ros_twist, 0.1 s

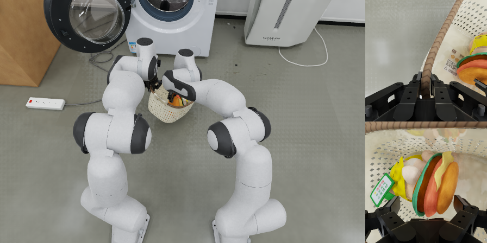R 636 81 182, -3 15 -99, -86 50 10, 85. L 630 214 240, 1 3 -100, -7 -100 -3, 10. Camera -100 1 1175, 50 2 -87, 7 -100 1

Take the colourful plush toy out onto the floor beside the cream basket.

right_twist: {linear: {x: 0.000, y: 0.000, z: 0.000}, angular: {x: 0.00, y: -0.01, z: 0.05}}
right_gripper: {position: 0.045}
left_twist: {linear: {x: 0.000, y: 0.000, z: 0.000}, angular: {x: 0.00, y: 0.00, z: 0.00}}
left_gripper: {position: 0.000}
